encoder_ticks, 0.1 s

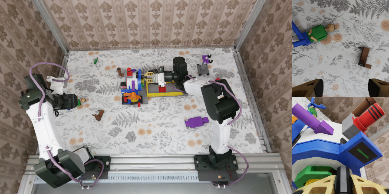R joints 23 116 68 32 -59 -60, 404 19 162, 12 98 -15, 70 2 71, 14. L joints 29 64 69 -71 17 22, 234 373 219, 47 -8 -88, 1 -100 10, 48. Camera -158 1 948, 49 3 -87, 0 -100 -3
2309,3369,2820,2411,1379,1363,14,2375,2778,2835,1241,2245,2294,48

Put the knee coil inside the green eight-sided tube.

2317,3377,2818,2439,1392,1372,0,2375,2778,2835,1241,2245,2294,48
